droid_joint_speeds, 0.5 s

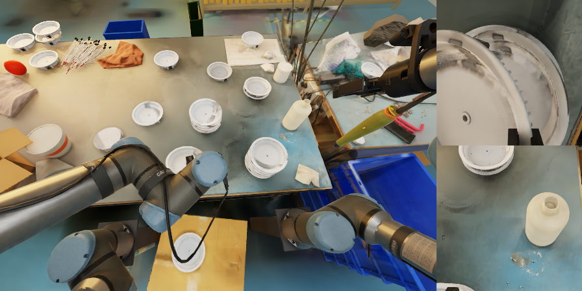R joints -72 -53 -112 -77 84 15, 372 -436 426, 48 3 -87, 3 -100 -2, 87. L joints -138 -85 -124 -64 109 27, 227 61 155, 20 23 -95, -94 -21 -25, 10. Camera 67 -12 766, 42 -7 -91, -7 -100 4

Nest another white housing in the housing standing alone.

[0.00, 0.00, 0.00, 0.00, 0.00, 0.00, 0.01, 0.15, -0.13, 0.11, 0.05, 0.06, -0.09, 1.00]
